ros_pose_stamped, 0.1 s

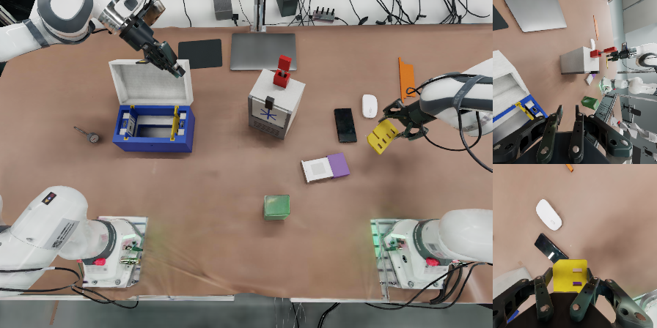R 371 -452 140, 4 28 -96, -72 -66 -22, 72. L 485 254 316, -32 -61 -72, -35 -64 69, 28. Camera -16 32 933, 31 2 -95, 0 -100 -2
right_pose: {position: {x: 0.3713, y: -0.4520, z: 0.1402}, orientation: {x: -0.910, y: 0.388, z: 0.039, w: 0.139}}
right_gripper: {position: 0.0718}
left_pose: {position: {x: 0.4853, y: 0.2541, z: 0.3164}, orientation: {x: 0.900, y: -0.229, z: -0.089, w: 0.360}}
left_gripper: {position: 0.0278}

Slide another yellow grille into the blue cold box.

right_pose: {position: {x: 0.3675, y: -0.4108, z: 0.1620}, orientation: {x: -0.906, y: 0.391, z: 0.048, w: 0.152}}
right_gripper: {position: 0.0310}
left_pose: {position: {x: 0.4694, y: 0.2181, z: 0.2888}, orientation: {x: 0.894, y: -0.231, z: -0.095, w: 0.371}}
left_gripper: {position: 0.0283}
